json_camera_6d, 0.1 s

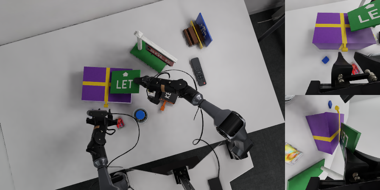R -26 -64 1324, -88 -17 45, -42 -19 -89, 6. L -180 79 1358, 4 -56 83, 100 5 -1, 41. Camera 1470, -1 -10 -99
{"right": {"position": [-0.026, -0.064, 1.324], "rotation": [-0.235, 0.967, -0.096, -0.418, -0.190, -0.888], "gripper": 0.006}, "left": {"position": [-0.180, 0.079, 1.358], "rotation": [0.033, -0.828, -0.560, 0.999, 0.048, -0.012], "gripper": 0.041}}

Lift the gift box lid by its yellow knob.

{"right": {"position": [-0.028, -0.061, 1.315], "rotation": [-0.217, 0.971, -0.099, -0.401, -0.181, -0.898], "gripper": 0.000}, "left": {"position": [-0.180, 0.078, 1.358], "rotation": [0.034, -0.828, -0.560, 0.999, 0.048, -0.011], "gripper": 0.040}}
